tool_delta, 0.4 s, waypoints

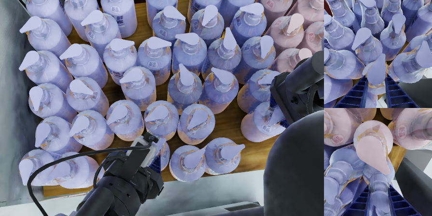R 251 789 145, -1 100 0, 44 0 -90, 32. L -23 787 65, 37 71 60, 85 0 -53, 32. Camera 978, 0 98 20, 100 0 0

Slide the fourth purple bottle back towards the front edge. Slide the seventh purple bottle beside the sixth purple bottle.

R499500495500500500468 L504501496500501500468
